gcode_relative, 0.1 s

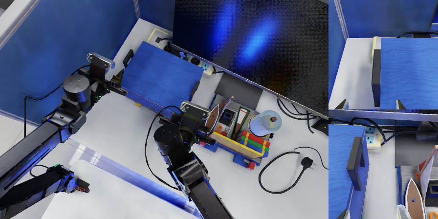R 367 2 185, 86 2 -50, 2 -100 0, 37. L 404 293 184, 93 -4 -37, -4 -100 0, 38. Camera 176 10 828, 25 12 -96, 42 -91 0

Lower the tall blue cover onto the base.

T1 G91 G1 X2.5 Y5.1 Z-1.9 A-0.1 B-0.7 C-0.2 S38.3
T2 G91 G1 X0.0 Y0.0 Z0.0 A0.0 B0.0 C0.0 S37.6
